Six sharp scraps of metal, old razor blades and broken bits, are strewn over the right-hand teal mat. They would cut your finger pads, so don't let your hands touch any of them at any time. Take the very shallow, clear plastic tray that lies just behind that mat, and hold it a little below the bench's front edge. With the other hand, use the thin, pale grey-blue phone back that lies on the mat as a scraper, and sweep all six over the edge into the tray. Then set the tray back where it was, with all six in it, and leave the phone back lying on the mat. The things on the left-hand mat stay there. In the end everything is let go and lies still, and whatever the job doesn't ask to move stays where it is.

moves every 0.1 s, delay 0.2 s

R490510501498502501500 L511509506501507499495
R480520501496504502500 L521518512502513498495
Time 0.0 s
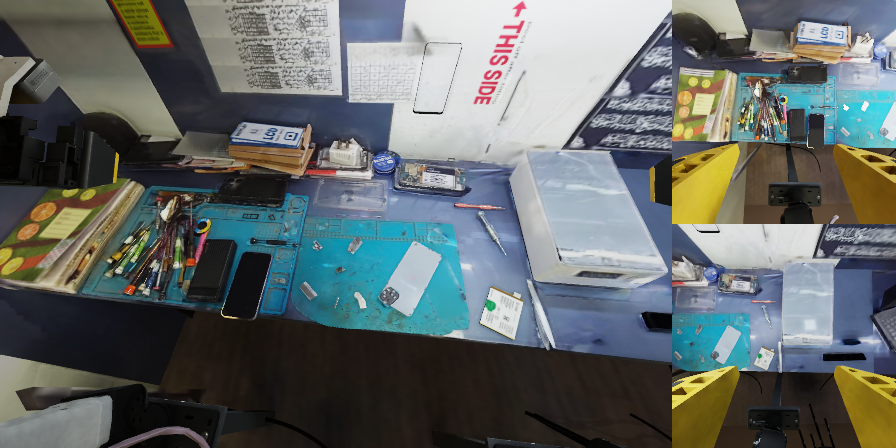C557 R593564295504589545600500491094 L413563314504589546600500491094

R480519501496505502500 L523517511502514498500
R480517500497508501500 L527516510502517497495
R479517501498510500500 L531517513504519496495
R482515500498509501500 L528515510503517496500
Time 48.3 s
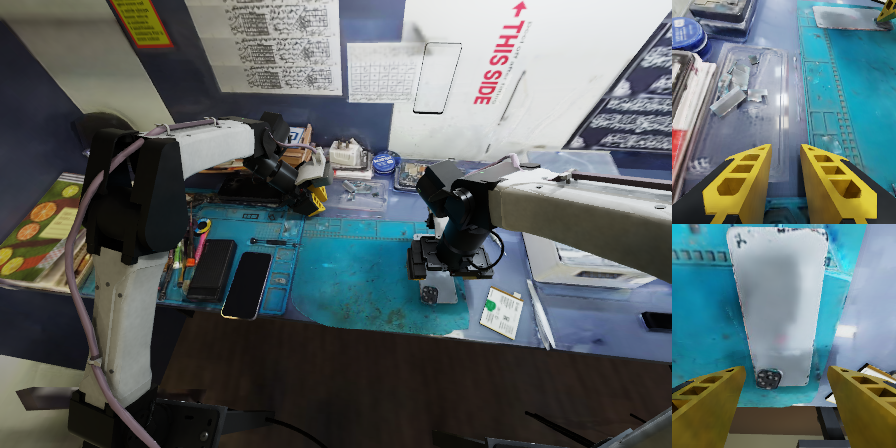C557 R544632302501600495600499497080 L486636354567573486489491401027

R495450512505500502500 L503428512510500498500
R496466511504500502500 L504438512511500497500
R496482509503500501500 L503452512512500497500
R497493506 L502465508509500498500
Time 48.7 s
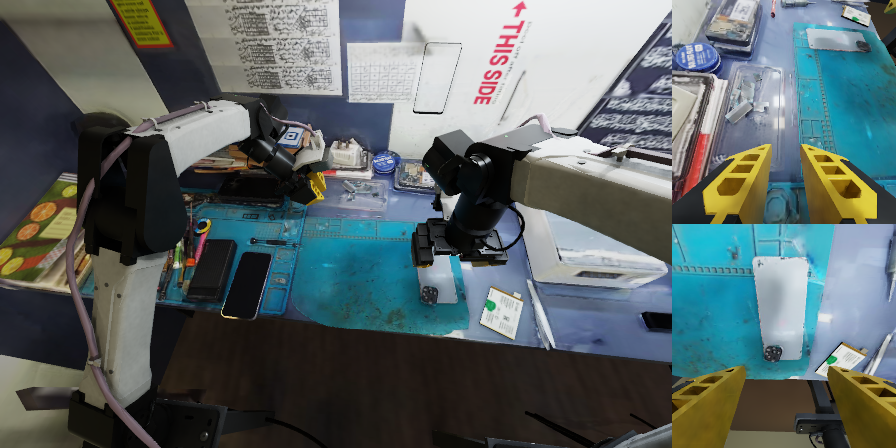C557 R544618303500600498600500497080 L487624355567573486489491401027

R498496505 L501472506508500498500
R498496506 L502472507508500498500
R498496506 L502472506508500498500
R498498505 L501474506507500499500
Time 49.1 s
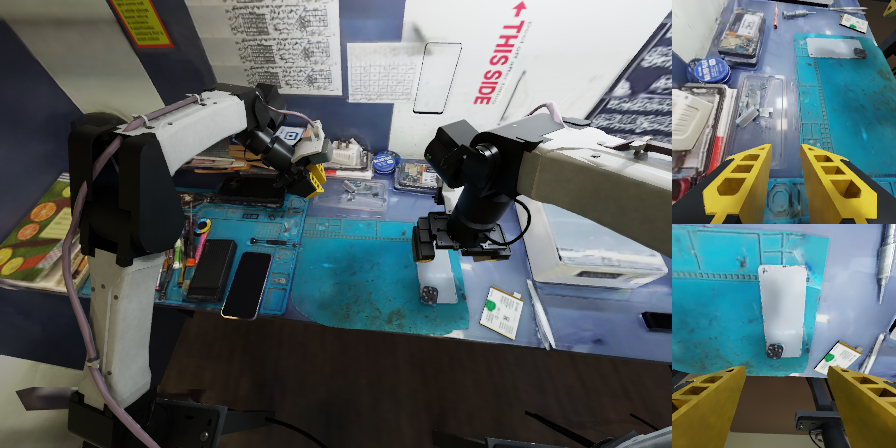C557 R544616304500600498600500497080 L487622355567573487489492401027

R499501502 L501480505505500499500
R500503500 L500490503503500500500
R500503500
R500503500 L499505499
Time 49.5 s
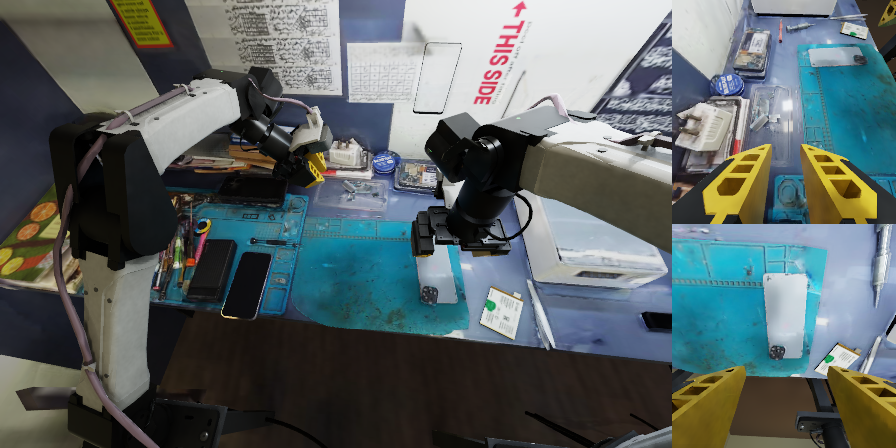C557 R543615305499600500600501497080 L488614358569572492489500401027

R500503500 L499505499
L499505499
L499505499
L499504499
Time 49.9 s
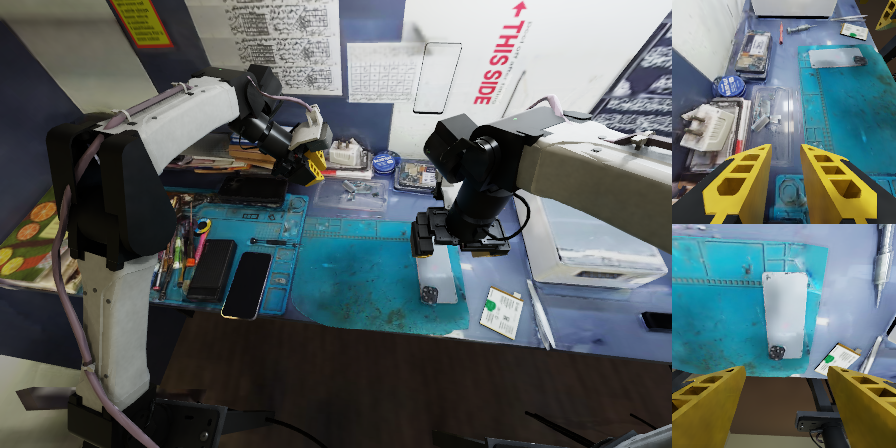C557 R543616305500600499600500497080 L488614358569572492489500401027

L499504499
L500504499
L500504499
L500504499
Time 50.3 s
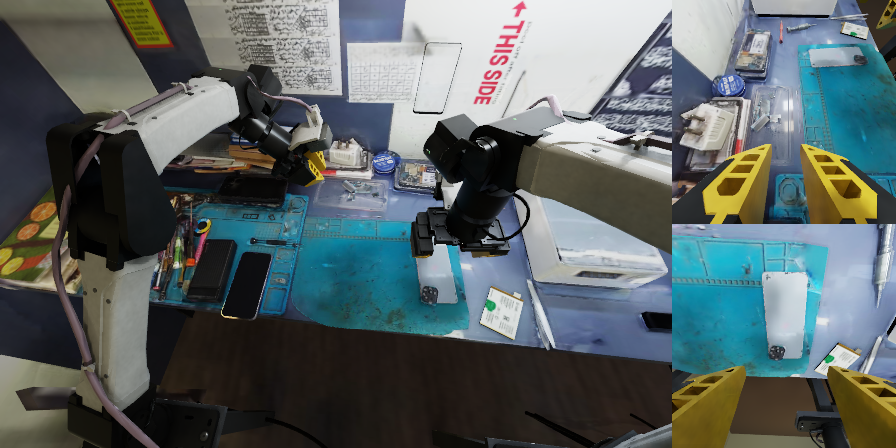C557 R543616305500600499600500497081 L487614358569572492489500401027

L500503499
L500503499
L500503499
L500503499
L500503499
L500503499
L500503499
L500503499
L500503499
L500502499
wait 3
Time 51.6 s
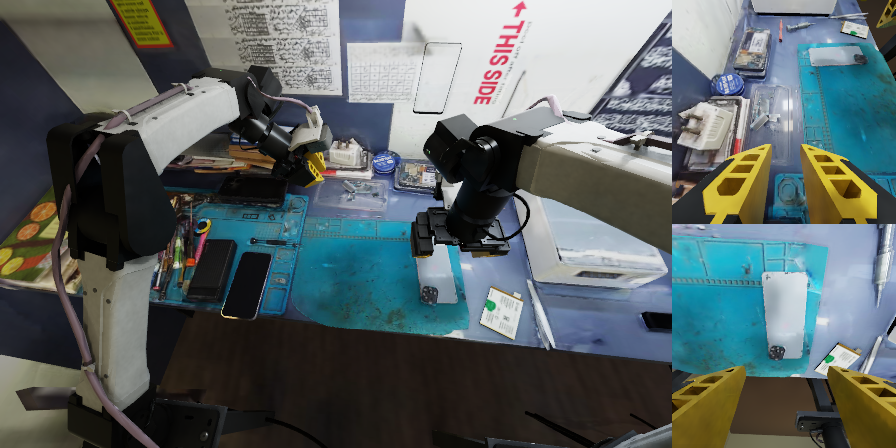C557 R543616305500600499600500497081 L487615357568572492489499401027

hold
hold
hold
hold
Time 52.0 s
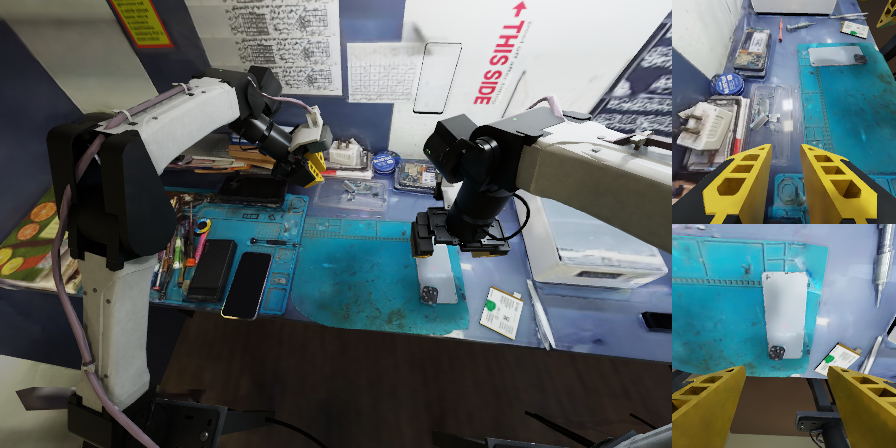C557 R543616305500600499600500497081 L487615357568572492489499401027

done
